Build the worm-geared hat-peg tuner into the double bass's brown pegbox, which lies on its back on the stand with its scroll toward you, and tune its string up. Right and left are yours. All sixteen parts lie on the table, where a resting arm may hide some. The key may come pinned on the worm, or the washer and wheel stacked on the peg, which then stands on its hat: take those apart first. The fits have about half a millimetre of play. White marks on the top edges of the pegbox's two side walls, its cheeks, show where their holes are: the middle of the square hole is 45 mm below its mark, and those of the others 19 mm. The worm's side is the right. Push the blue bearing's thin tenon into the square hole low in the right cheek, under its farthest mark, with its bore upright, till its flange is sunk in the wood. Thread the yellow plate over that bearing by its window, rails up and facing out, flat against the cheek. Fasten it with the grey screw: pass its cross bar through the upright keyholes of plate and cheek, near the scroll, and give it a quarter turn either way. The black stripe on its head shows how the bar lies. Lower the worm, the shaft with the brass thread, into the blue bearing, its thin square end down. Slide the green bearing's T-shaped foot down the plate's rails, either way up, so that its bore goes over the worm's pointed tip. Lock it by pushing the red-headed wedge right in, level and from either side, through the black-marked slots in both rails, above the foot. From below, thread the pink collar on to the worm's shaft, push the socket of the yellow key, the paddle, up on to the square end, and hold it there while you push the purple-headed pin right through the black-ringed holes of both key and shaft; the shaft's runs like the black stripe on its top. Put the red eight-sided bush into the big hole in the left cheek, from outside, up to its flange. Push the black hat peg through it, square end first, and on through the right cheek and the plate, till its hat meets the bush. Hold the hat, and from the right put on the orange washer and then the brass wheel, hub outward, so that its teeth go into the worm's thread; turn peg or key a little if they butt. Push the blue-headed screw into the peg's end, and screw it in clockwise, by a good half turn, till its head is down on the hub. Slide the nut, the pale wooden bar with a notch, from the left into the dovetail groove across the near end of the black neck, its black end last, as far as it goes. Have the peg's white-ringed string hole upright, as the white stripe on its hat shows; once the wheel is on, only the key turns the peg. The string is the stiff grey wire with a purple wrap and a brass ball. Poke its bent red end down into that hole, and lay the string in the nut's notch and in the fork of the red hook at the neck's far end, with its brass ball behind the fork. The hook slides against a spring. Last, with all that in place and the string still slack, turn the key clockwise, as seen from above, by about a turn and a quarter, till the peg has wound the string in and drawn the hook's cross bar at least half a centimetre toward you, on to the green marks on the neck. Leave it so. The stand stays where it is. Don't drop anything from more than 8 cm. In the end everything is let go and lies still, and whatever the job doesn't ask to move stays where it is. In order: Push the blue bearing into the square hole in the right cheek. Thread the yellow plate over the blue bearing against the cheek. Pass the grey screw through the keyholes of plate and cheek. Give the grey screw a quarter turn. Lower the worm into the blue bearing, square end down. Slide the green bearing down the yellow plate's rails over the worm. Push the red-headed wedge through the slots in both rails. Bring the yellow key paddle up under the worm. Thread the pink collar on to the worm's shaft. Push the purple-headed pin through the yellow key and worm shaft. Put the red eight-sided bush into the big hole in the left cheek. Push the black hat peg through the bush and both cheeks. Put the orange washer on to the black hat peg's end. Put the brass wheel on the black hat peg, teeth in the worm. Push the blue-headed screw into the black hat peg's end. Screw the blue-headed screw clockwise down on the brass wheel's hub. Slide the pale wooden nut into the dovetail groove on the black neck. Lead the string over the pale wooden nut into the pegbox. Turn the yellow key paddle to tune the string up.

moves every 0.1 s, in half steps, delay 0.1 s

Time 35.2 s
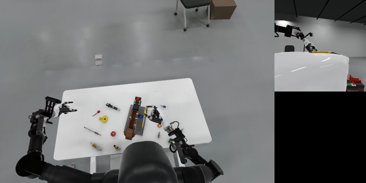C560 R507728344408465518520497598043e593746260 L384740360583546530451538578087e376689262

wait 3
R500514500
R499528502
R497538500499500502490
R498538499
R498540499
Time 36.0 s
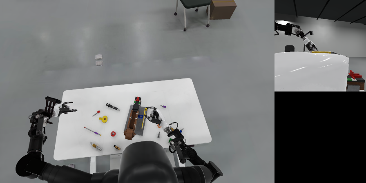C560 R506732344408465518520497598042e592747258 L384740360583546530451538578087e376689262

R499540502
R493532503
R489522502
R493508500
hold
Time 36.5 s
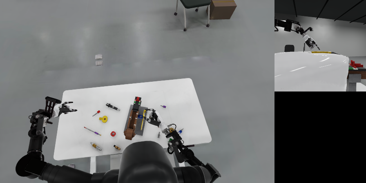C560 R505741344408465518520498598042e590749256 L384740360583546530451538578087e376689262

hold
hold
R494498501
R489496502
R488496504
R488498504
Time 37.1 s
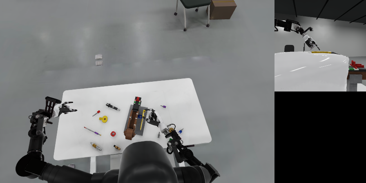C560 R504741344408465518520498598042e589750256 L384740360583546530451538578087e376689262

R493498503
hold
hold
hold
R490500503
R482500505
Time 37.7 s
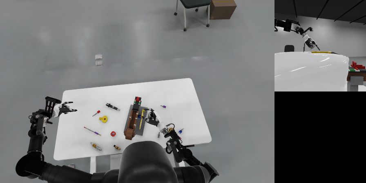C560 R503741345408464518520498598042e588750257 L384740360583546530451538578087e376689262

R475498507
R473498508
R477498505
R482498505
R490500503e482510497
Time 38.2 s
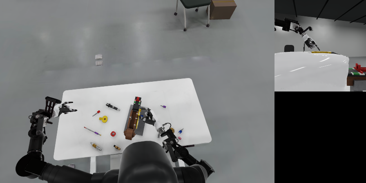C560 R497740346408465518520498598042e584753260 L384740360583546530451538578087e376689262

Re487508494
hold
hold
hold
R500500500499502502522
R500500500499502502522
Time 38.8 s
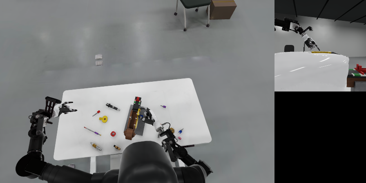C560 R496740346408464518520498598043e582754260 L384740360583546530451538578087e376689262

R500500500500500500515
R501500498500500500505
hold
hold
hold
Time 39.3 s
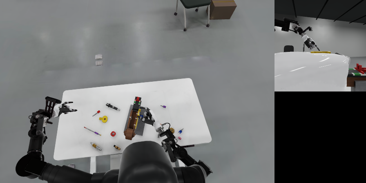C560 R496740346409464519521498598055e582754259 L384740360583546530451538578087e376689262

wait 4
R529514494496498502500
R559526485494498505500
R553542481475496519500
R535548478455492532500
R522548479450490540500
R521548481448490542500
